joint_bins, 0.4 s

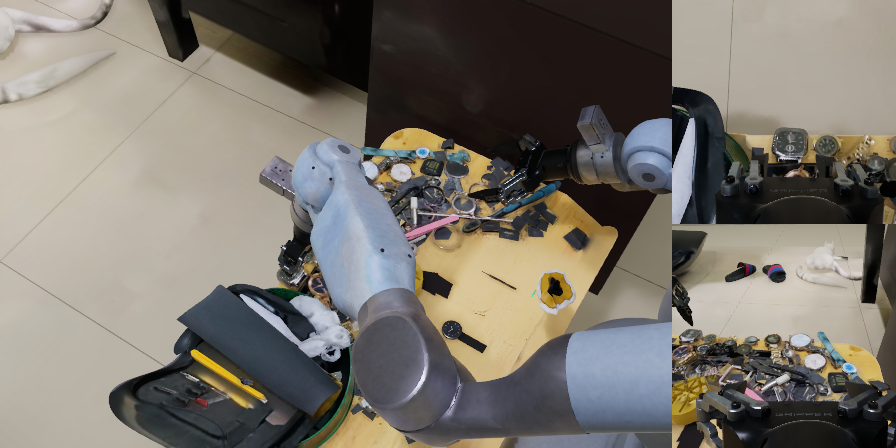R joints -88 81 29 115 6 -30 -6, 423 -187 132, 81 16 -57, 17 -98 -4, 103. L joints 4 -72 43 -59 -117 41 -58, 604 92 60, 23 -1 -97, 2 -100 1, 52. Camera 181 600 1149, 31 -46 -83, -83 -56 0

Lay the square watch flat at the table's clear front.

128 128 128 128 128 128 128 255 115 121 151 148 114 127 142 127
